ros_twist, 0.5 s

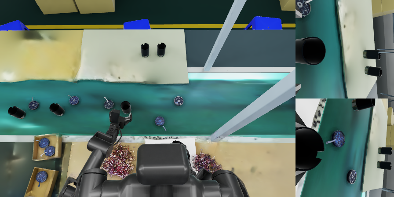R 246 -119 71, 83 25 -50, 29 -96 0, 61. L 455 211 102, 85 -19 -50, -22 -98 -1, 100. Camera 45 30 1313, 38 2 -92, 1 -100 -2

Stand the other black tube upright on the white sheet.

right_twist: {linear: {x: 0.001, y: 0.000, z: -0.001}, angular: {x: 0.00, y: 0.00, z: 0.00}}
right_gripper: {position: 0.088}
left_twist: {linear: {x: 0.061, y: -0.014, z: -0.064}, angular: {x: 0.00, y: 0.01, z: -0.01}}
left_gripper: {position: 0.086}
